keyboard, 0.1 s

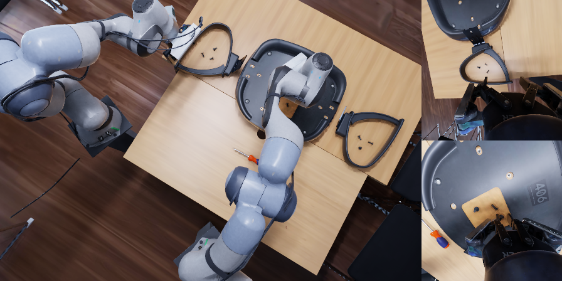R 364 1245 395, 1 100 1, 81 -1 59, 29. L -99 1147 540, 31 95 -1, -61 19 -77, 88. Camera 1347, 0 99 15, 100 0 0

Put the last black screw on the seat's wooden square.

R> d2 r12 s14 z35 L> x1
